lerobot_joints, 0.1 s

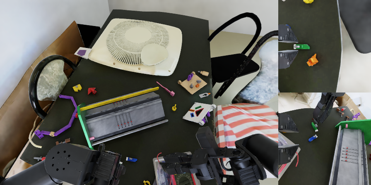R joints 6 -50 6 -149 -107 62 -33, 252 -36 116, 24 70 -68, 65 -63 -42, 29. L joints -47 59 -61 -137 -37 -43 -90, 272 150 56, 24 -11 -96, 40 92 0, 18. Camera 142 78 750, 57 -8 -82, -13 -99 0
{"right_j1.pos": 5.8, "right_j2.pos": -49.6, "right_j3.pos": 5.7, "right_j4.pos": -149.0, "right_j5.pos": -106.9, "right_j6.pos": 62.3, "right_j7.pos": -33.3, "right_grip.pos": 27, "left_j1.pos": -46.8, "left_j2.pos": 59.1, "left_j3.pos": -61.2, "left_j4.pos": -136.9, "left_j5.pos": -37.3, "left_j6.pos": -42.6, "left_j7.pos": -90.0, "left_grip.pos": 17}

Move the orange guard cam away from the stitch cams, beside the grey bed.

{"right_j1.pos": 5.1, "right_j2.pos": -52.6, "right_j3.pos": 2.0, "right_j4.pos": -147.8, "right_j5.pos": -108.9, "right_j6.pos": 63.3, "right_j7.pos": -32.3, "right_grip.pos": 28, "left_j1.pos": -48.5, "left_j2.pos": 59.4, "left_j3.pos": -61.3, "left_j4.pos": -137.8, "left_j5.pos": -35.2, "left_j6.pos": -42.1, "left_j7.pos": -91.0, "left_grip.pos": 17}
